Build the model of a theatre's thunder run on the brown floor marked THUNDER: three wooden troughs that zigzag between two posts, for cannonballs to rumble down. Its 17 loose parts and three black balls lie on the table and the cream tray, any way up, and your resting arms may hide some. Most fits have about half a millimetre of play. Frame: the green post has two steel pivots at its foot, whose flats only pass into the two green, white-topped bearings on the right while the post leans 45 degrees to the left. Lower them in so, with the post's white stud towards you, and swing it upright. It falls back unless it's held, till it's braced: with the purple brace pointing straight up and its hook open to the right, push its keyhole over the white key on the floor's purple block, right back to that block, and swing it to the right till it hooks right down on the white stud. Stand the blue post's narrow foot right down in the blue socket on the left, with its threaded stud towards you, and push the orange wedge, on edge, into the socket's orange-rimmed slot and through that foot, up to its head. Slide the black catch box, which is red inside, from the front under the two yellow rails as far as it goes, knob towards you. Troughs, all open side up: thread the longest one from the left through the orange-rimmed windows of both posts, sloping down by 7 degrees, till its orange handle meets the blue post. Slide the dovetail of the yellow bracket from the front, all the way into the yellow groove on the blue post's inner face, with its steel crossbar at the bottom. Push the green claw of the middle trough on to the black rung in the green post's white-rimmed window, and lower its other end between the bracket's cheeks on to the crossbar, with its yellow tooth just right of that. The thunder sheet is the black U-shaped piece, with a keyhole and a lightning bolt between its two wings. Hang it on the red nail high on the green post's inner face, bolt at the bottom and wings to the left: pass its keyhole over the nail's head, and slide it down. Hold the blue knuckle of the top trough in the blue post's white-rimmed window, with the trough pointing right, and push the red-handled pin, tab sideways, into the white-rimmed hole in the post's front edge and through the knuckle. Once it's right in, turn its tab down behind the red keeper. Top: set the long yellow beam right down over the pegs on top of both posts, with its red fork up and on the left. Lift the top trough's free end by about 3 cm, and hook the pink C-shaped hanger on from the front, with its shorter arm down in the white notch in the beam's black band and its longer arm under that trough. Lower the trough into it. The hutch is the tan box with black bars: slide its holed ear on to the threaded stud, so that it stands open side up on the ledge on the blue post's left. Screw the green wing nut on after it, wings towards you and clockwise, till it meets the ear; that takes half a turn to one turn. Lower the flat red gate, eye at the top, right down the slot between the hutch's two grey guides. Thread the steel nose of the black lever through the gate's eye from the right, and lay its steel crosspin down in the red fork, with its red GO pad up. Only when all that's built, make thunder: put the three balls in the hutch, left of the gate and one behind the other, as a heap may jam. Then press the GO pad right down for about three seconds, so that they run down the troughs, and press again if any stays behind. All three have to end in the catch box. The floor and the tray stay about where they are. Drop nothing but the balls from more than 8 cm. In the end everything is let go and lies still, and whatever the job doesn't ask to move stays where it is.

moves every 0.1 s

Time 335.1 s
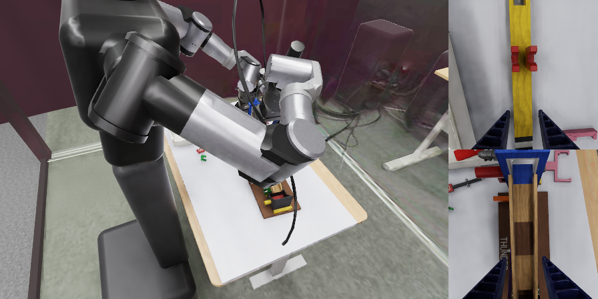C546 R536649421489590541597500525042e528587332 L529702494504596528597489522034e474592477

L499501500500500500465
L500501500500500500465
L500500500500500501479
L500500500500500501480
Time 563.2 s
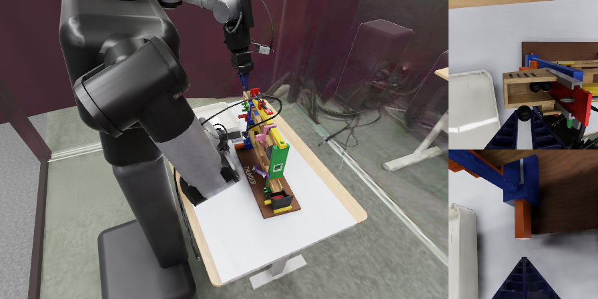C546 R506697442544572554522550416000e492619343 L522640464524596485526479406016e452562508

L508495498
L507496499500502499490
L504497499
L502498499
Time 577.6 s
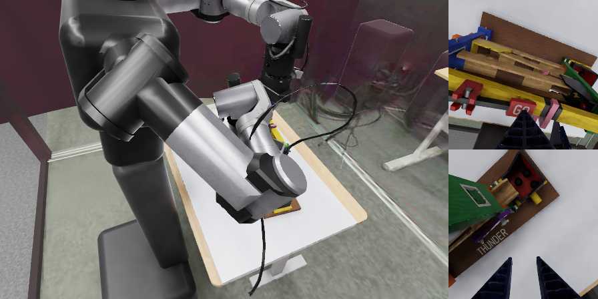C546 R523664384525597501460511409029e518595318 L537636420500600500559500420000e492558465

hold
hold
hold
hold
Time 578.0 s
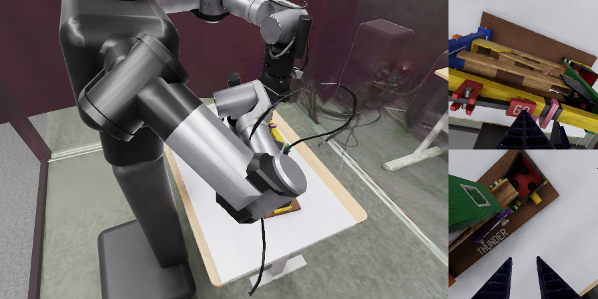C546 R523664384525597501460511409029e518595318 L537636420500600500559500420000e492558465

hold
hold
hold
hold
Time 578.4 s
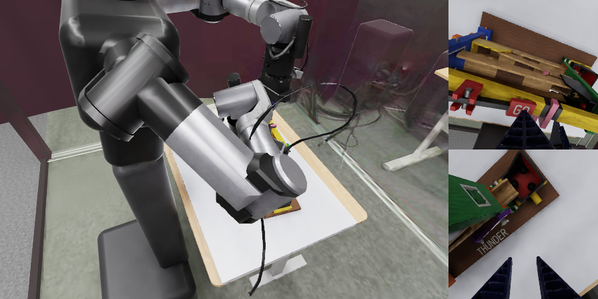C546 R523664384525597501460511409029e518595318 L537636420500600500559500420000e492558465

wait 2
L500499500
L500498500
L500494500
L501492500
L501491499
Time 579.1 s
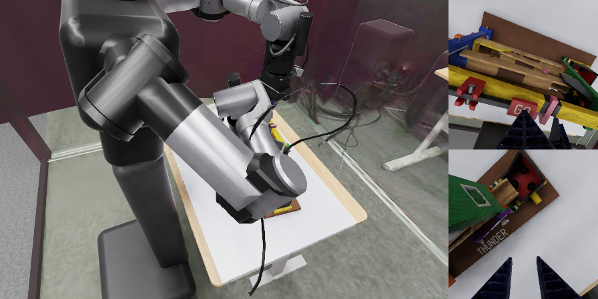C546 R523664384525597501460511409029e518595318 L537634420500600500560500420000e492557465

L501491499
L501490500
L501491500
L500493500
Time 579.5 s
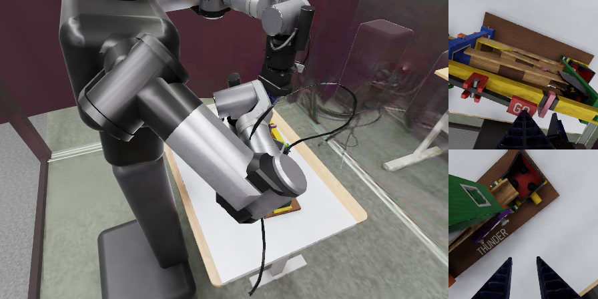C546 R523664384525597501460511409029e518595318 L537630420500600500560500420000e492555465

L500495499
L500497499
hold
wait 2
L501496500500500499540
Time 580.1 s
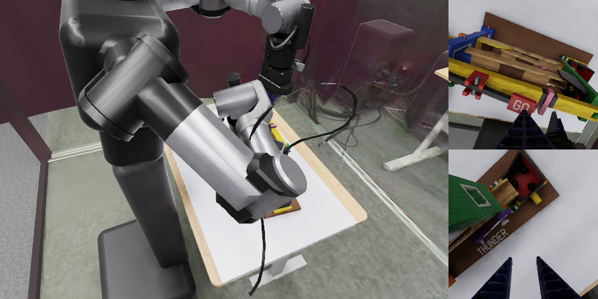C546 R523664384525597501460511409029e518595318 L537629420500600500560500420005e492554465

L501494500500500499540
L501489500500501500530
L500485500500501500510
L502483500
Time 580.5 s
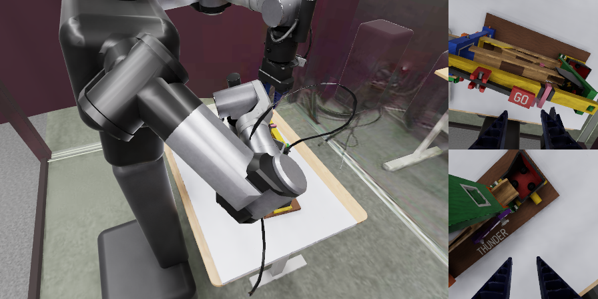C546 R523664384525597501460511409029e518595318 L537625420501600500559499419039e492552465

L501484500
L501484500
L501484501
L501487500e499486499
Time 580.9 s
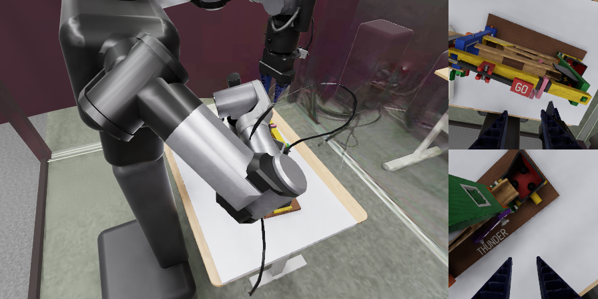C546 R523664384525597501460511409029e518595318 L536618420501600499559499419039e491549465

L501491500e499486499
L503496502
L502499502
hold
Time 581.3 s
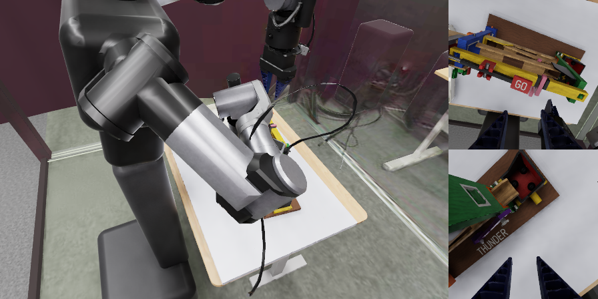C546 R523664384525597501460511409029e518595318 L537617420501600500559499419039e491546465

hold
hold
hold
hold
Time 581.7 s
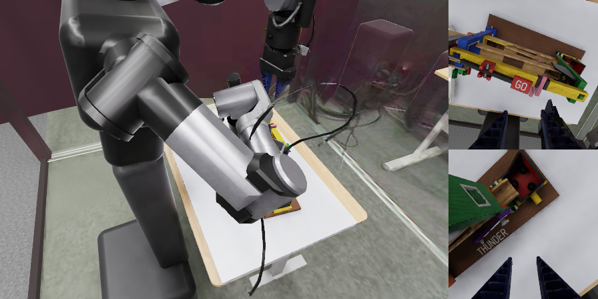C546 R523664384525597501460511409029e518595318 L537617420501600500559499419039e491546465

hold
hold
hold
hold
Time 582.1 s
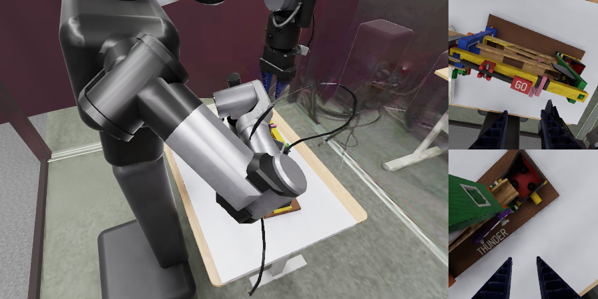C546 R523664384525597501460511409029e518595318 L537617420501600500559499419039e491546465

hold
hold
hold
hold
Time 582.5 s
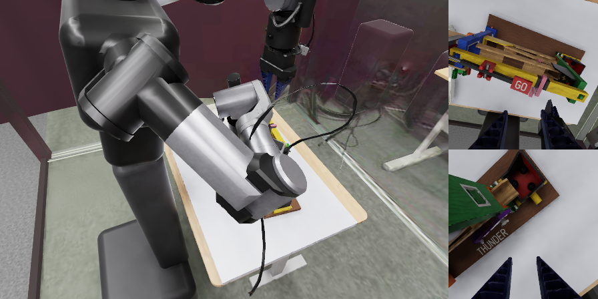C546 R523664384525597501460511409029e518595318 L537617420501600500559499419039e491546465

done
